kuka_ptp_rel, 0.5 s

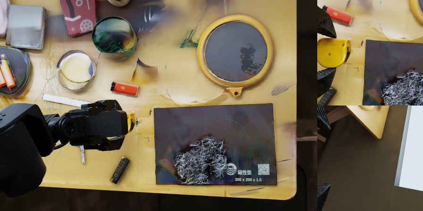R joints 16 -7 -40 -110 13 26 67, 375 -433 166, 75 32 -58, 39 -92 -1, 95. L joints -55 73 -96 -121 20 40 -30, 288 263 63, 3 -24 -97, -100 -9 -1, 58. Camera 300 -2 863, 4 21 -98, 1 -98 -21

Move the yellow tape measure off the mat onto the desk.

L: PTP_REL {A1 3.86, A2 -4.98, A3 -1.34, A4 10.05, A5 -1.43, A6 -6.12, A7 2.59}
L: GRIP(17.3)
